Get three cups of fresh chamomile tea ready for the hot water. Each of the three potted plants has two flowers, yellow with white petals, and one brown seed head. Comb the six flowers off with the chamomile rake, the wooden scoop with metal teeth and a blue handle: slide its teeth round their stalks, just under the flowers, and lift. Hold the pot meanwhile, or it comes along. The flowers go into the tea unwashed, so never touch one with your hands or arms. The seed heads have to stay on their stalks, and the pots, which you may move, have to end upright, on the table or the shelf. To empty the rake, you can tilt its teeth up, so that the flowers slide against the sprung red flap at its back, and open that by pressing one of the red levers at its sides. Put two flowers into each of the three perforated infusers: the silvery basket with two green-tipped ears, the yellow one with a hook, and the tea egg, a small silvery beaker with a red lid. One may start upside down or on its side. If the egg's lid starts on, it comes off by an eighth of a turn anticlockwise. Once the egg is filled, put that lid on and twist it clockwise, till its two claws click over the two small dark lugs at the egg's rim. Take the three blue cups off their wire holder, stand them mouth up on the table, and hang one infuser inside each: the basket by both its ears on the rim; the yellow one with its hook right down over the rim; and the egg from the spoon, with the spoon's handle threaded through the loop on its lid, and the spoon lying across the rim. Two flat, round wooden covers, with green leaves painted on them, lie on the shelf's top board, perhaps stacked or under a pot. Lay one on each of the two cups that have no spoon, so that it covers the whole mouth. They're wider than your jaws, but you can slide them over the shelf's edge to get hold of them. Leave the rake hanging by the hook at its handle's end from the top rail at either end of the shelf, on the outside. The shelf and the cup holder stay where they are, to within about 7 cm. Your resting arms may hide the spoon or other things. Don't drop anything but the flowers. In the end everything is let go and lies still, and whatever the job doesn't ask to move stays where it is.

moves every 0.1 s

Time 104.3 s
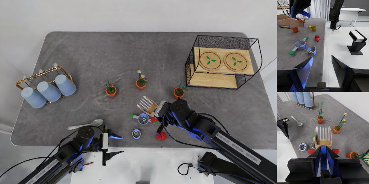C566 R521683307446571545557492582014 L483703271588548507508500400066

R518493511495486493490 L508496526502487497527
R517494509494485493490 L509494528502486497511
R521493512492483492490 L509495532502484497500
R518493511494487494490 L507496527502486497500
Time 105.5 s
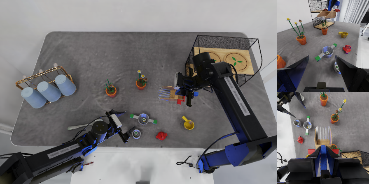C566 R544676325459591509519499598014 L491704302572542555559504419085

R497498494498498502490 L507493527503486496500
R497498495498499502490 L507491528503486496500
R497498495498499502490 L509495533502483496500
R497498495498499502490 L506496526502486497500
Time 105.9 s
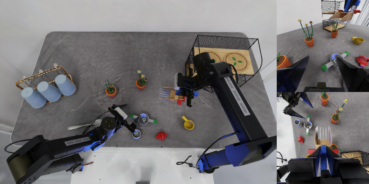C566 R544676324459591508518499598014 L494703313561539569573504432085

R497498496 L506496526503486496500
R498498497 L509498532503483496500
R499499498 L506498525502487497500
L505498525502486497500
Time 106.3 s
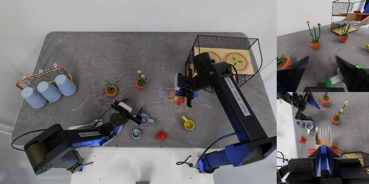C566 R544676323458590507517500599014 L497703323549536579584504446085

L508502531502483497500
L505502524502487497500
L504503523502487497500
L505504525502487497500
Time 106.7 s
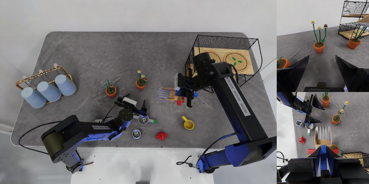C566 R544676323458590507517500599014 L499705333535533588592503462085

L505505525502486497500
L502503514501491498500
L502503511501493499500
L503504512500493499500
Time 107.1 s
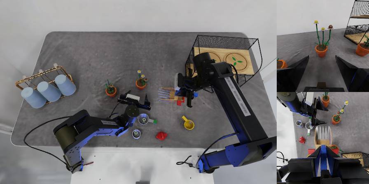C566 R544676323458590507517500599014 L501706339525531592596502473085

L502505512500493499500
L501505510500494499500
L500506508500495500500
L500505508500495500500
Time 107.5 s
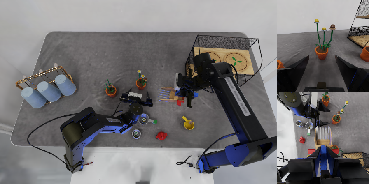C566 R544676323458590507517500599014 L502707343520530593598501479085

L500505507500495500500
L500505507500495500500
L499505506500496500500
L499503503
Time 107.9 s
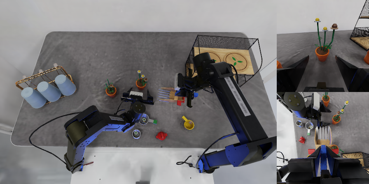C566 R544676323458590507517500599014 L503708345516529594599501484085

L499503501
L499502501
L499502501
L499502501
L499503500
hold
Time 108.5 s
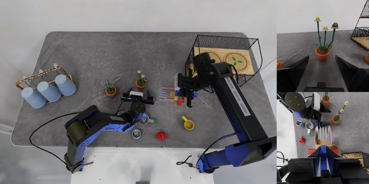C566 R544676323458590507517500599014 L502709345515529594599501484085

hold
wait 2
L501503510
L502506518
L502507519
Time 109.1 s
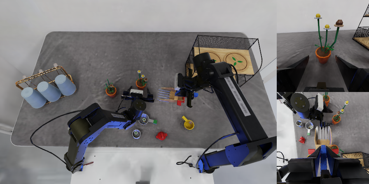C566 R544676323458590507517500599014 L502710349513530595599501486085

L504505515
L505502511
L504502509
L503502508
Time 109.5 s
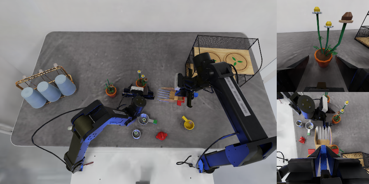C566 R544676323458590507517500599014 L503712354514530594599501486085

L503502508
L503501508
L503501507
L503501507
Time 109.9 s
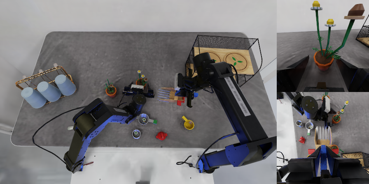C566 R544676323458590507517500599014 L503713356514530594599501486085

L503500504
L503500501
L502499500
L502499500
L503499500
L503499500
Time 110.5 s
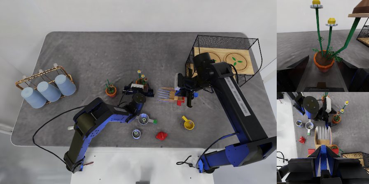C566 R544676323458590507517500599014 L503713357514530594599501485085

L502499500
hold
hold
hold
hold
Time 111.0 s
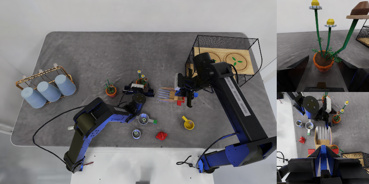C566 R544676323458590507517500599014 L504713357514530594599501485085

L500500500499500500460
L500500500499500500460
L500501500500500500460
L499500500500500500460
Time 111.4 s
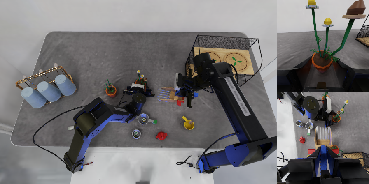C566 R544676323458590507517500599014 L504713357515530594599501484059

L499500500500500500460
L499500500500500500460
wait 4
L502493490500507500490
L504485481500514500490
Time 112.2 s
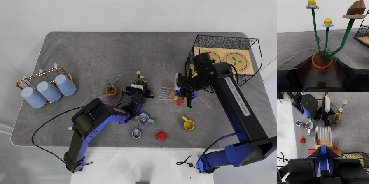C566 R544676323458590507517500599014 L503713355519531593598501479059

L506482477501518500490
L509481477502519498490
R485498503 L509485476502520498490
R471496505 L508486477502520499490
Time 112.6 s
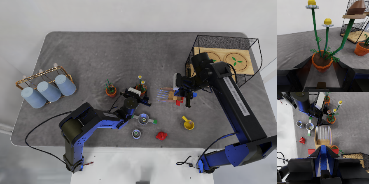C566 R540676323457590506516501599014 L505709345541532585590501456059

R476497506 L506488487502512499490
R492499506 L506487486502512498490
R502500505 L506488481502515498490
R502500504 L506489486502512498490
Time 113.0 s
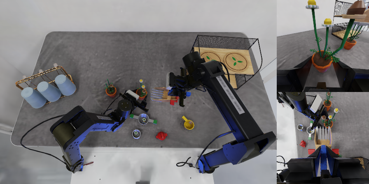C566 R535675324457590506515501599014 L506707338555533577581500442059

R502500504 L506488488502511498490
R501500503 L505489487502511498490
R501500502 L505490486502512499490
L505492491502508499490
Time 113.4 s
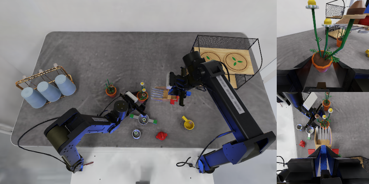C566 R536675324458590507516500599014 L508705333565532569573500432059

L504494493502507499490
L503496493501506499490
L503496492501507498490
L504495493502507498490
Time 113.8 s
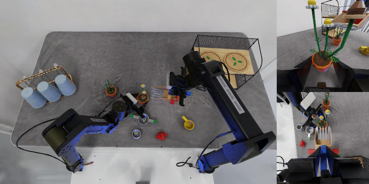C566 R536675324458590507516500599014 L508706330570533564568499426059

L504495493502506498490
L504493494502506498490
L503493497502504498490
L502493500502502498490
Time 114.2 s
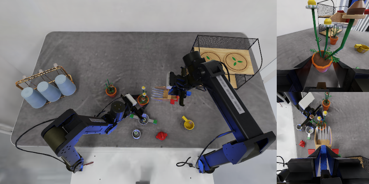C566 R536675324458590507516500599014 L508706328573532560563499423059

L502494501
L502493501
L502493501
L502493501
L502495501
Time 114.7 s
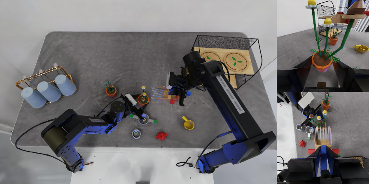C566 R536675324458590507516500599014 L509705328574531560563499422059

L501496501
L501498501
hold
hold
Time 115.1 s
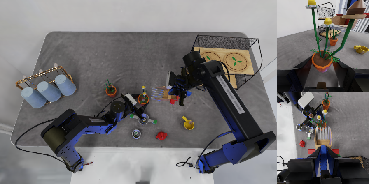C566 R536675324458590507516500599014 L509704328574530560563499422059

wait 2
R495500501
R490499502500500501490
R486499503
R483498503
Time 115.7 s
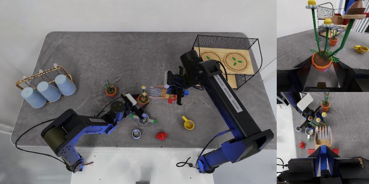C566 R533675326457590507517500599014 L509704328574530560563499422059

R482498503
R482498503
R483498503
R485498502
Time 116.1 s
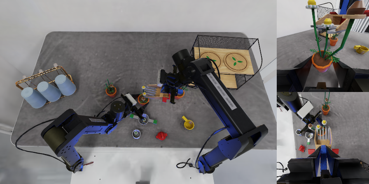C566 R527674327457590507517500599014 L509704328574530560563499422059

R488498502
R493499501
R494499501
R493499501
